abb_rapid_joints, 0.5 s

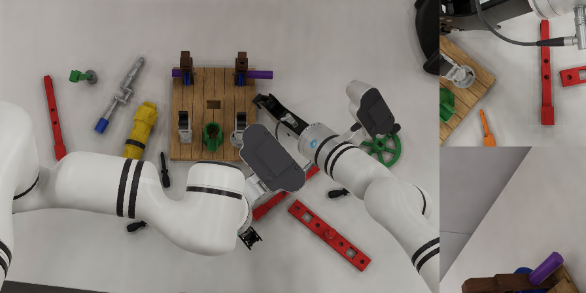R joints 27 116 -117 -55 -100 -18 201, 466 -21 48, 59 58 -57, -25 -54 -81, 0. L joints -69 -107 143 93 123 81 -228, 254 -4 93, 10 -10 -99, -72 -69 0, 29. Camera 105 10 1018, 27 3 -96, 10 -99 0
T_ROB_R: MoveAbsJ [27.3,115.8,-117.1,-55.1,-100.0,-18.4,200.7], vmax, fine, tool0;
T_ROB_R: g_MoveTo 0.0;
T_ROB_L: MoveAbsJ [-69.3,-106.8,142.5,92.6,122.9,81.1,-227.5], vmax, fine, tool0;
T_ROB_L: g_MoveTo 29.5;

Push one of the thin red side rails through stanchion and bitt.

T_ROB_R: MoveAbsJ [27.1,116.5,-116.9,-54.4,-98.3,-18.2,200.3], vmax, fine, tool0;
T_ROB_L: g_MoveTo 30.0;
